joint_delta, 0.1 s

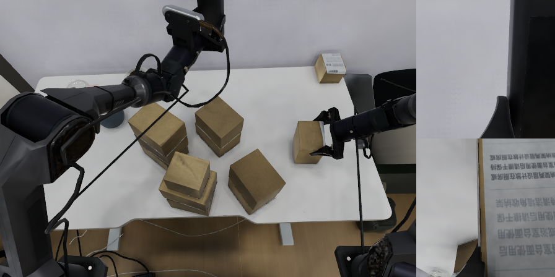R joints -23 126 -58 57 48 27, 344 -292 107, 16 59 -79, -99 14 -10, 79. L joints -28 126 -83 -1 -43 2, 548 -6 373, 87 -49 8, -49 -87 0, 62. Camera -1 3 770, 48 1 -88, -3 -100 -3

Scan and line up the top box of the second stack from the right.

R538447511440449490481 L500500500500500500483
